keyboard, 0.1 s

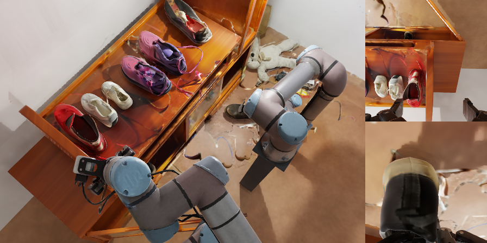R 487 1853 883, -58 81 7, -10 1 -99, 13. L -216 870 248, -38 87 31, -61 1 -79, 88. Camera 1871, 0 91 41, 100 0 0

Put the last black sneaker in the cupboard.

R> x13
